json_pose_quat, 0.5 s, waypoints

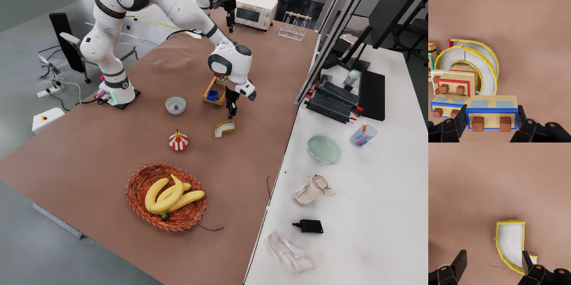R 648 -420 104, 0 0 -100, 54 -84 0, 75. L 416 121 272, 24 2 -97, -19 98 -2, 64. Camera 851 -1151 851, -20 55 -81, 90 43 7
{"right": {"position": [0.648, -0.420, 0.104], "rotation": [0.002, 0.960, 0.281, 0.000], "gripper": 0.075}, "left": {"position": [0.416, 0.121, 0.272], "rotation": [0.121, -0.098, 0.988, 0.000], "gripper": 0.064}}

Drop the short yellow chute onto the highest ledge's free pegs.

{"right": {"position": [0.649, -0.421, 0.098], "rotation": [0.001, 0.957, 0.290, 0.000]}, "left": {"position": [0.431, 0.059, 0.260], "rotation": [0.130, -0.054, 0.990, 0.008], "gripper": 0.024}}
